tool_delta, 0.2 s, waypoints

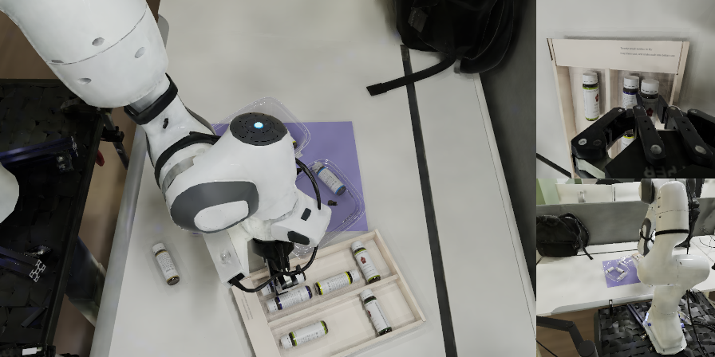R 14 843 312, 8 97 -23, -35 25 90, 23. Camera 878, 0 85 53, 100 0 0

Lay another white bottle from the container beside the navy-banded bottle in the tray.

R500500503500500500477
